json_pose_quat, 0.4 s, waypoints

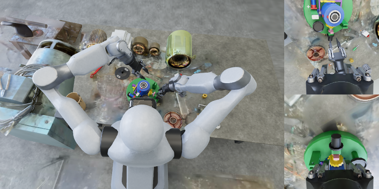R 453 -115 144, 24 43 -87, -87 49 0, 35. L 433 -22 387, -3 -56 -83, 89 -40 24, 42. Camera -170 2 1291, 46 0 -89, 2 -100 1
{"right": {"position": [0.453, -0.115, 0.144], "rotation": [0.220, -0.490, 0.834, 0.130], "gripper": 0.035}, "left": {"position": [0.433, -0.022, 0.387], "rotation": [0.242, 0.820, 0.492, -0.164], "gripper": 0.042}}

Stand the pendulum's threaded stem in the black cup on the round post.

{"right": {"position": [0.452, -0.116, 0.185], "rotation": [0.222, -0.489, 0.834, 0.129], "gripper": 0.029}}
